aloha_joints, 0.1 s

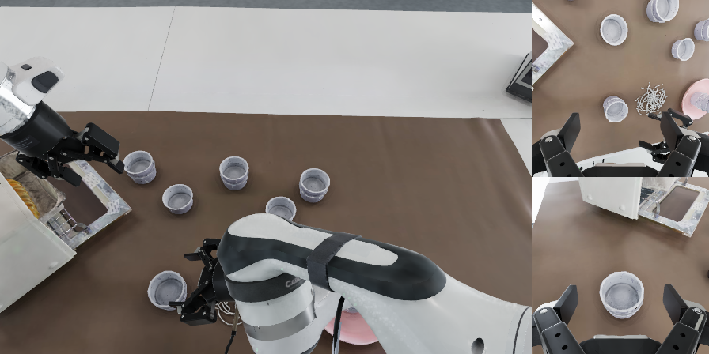R joints 45 10 12 -123 114 163 -129, 354 168 146, 15 82 -55, 98 -18 -1, 88. L joints -13 -14 5 -120 -20 109 -3, 492 297 291, 2 -34 -94, 7 -94 34, 88. Camera 151 16 792, 56 -2 -83, 0 -100 2
[-0.227, -0.248, 0.079, -2.096, -0.346, 1.897, -0.055, 1.00, 0.788, 0.169, 0.217, -2.144, 1.993, 2.841, -2.248, 1.00]

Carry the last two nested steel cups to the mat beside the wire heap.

[-0.227, -0.248, 0.079, -2.096, -0.346, 1.897, -0.055, 1.00, 0.786, 0.143, 0.224, -2.163, 1.900, 2.859, -2.147, 1.00]
